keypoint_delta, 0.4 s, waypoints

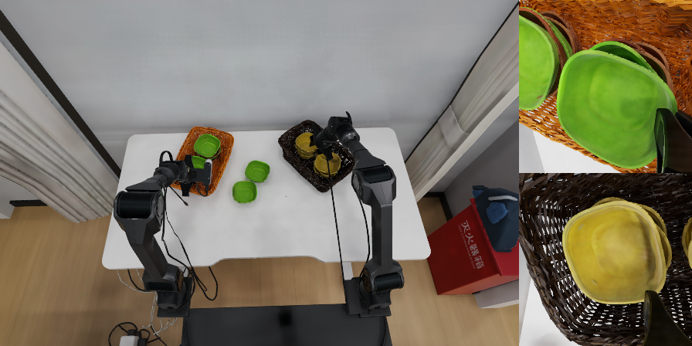R 207 1020 700, -21 95 25, 40 31 -86, 27. L -252 1023 572, 5 92 38, -5 39 -92, 4. Camera 1152, -1 87 50, 100 1 0

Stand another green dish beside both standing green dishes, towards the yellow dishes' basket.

R501500499500501499496499507 L559413481498497505498500496
